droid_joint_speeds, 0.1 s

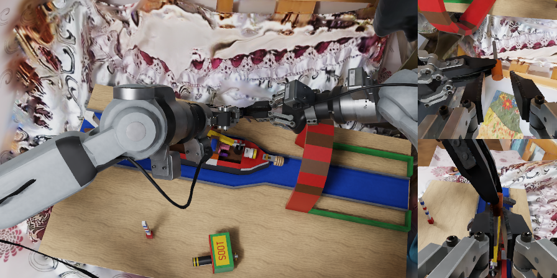R joints 49 43 -92 87 83 1 -46, 539 -2 434, 12 88 -46, 99 -11 6, 11. L joints -40 -39 60 -110 26 -28 45, 537 17 451, 49 -53 -69, 30 85 -44, 27. Camera 106 59 1290, 40 1 -92, 3 -100 0

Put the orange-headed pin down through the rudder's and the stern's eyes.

[0.00, 0.00, 0.00, 0.00, 0.00, 0.00, 0.00, 1.00, 0.02, 0.02, 0.00, 0.01, 0.06, -0.04, -0.07, 1.00]
